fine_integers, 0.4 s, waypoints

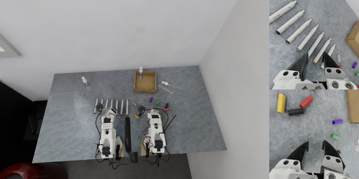R 159 -123 52, 47 -1 -88, 78 -47 41, 26. L 169 116 83, 64 0 -76, 51 -75 43, 27. Camera -135 -18 891, 48 0 -88, -4 -100 -2
15851,-12283,5169,24209,14583,5933,2633,16893,11638,8296,25655,9754,9387,2664

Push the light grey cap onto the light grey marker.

18779,-9490,5173,17234,22741,3535,2440,18731,12555,6915,20210,17752,6390,2420
